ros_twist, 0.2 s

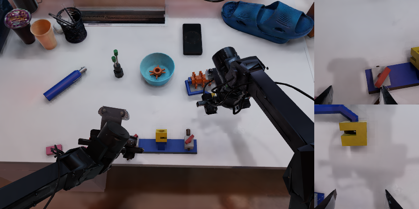R 402 -155 81, 13 3 -99, 23 -97 0, 53. L 293 141 93, 61 -7 -79, -12 -99 -1, 50. Camera 17 -3 843, 46 5 -89, 5 -100 -3

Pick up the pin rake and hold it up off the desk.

right_twist: {linear: {x: -0.111, y: -0.043, z: 0.046}, angular: {x: 0.00, y: 0.00, z: 0.00}}
right_gripper: {position: 0.054}
left_twist: {linear: {x: -0.074, y: -0.079, z: -0.059}, angular: {x: 0.00, y: 0.00, z: 0.22}}
left_gripper: {position: 0.052}
